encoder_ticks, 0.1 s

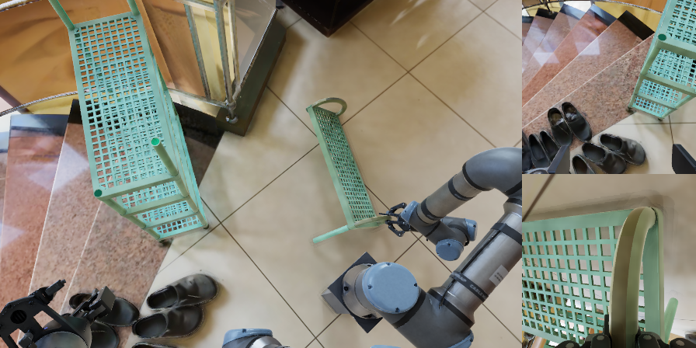R joints -173 -165 -116 -20 141 32, 113 -551 141, 73 42 -55, -63 73 -28, 17. L joints -44 -53 -111 -85 70 42, 375 290 864, 49 0 -87, -2 -100 -1, 88. Camera 158 38 1580, 26 -22 -94, -65 -76 0
80,175,723,1825,3647,2417,17,1542,1445,789,1081,2841,2531,88

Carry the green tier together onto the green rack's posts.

83,169,713,1853,3653,2434,0,1542,1445,789,1081,2841,2531,88
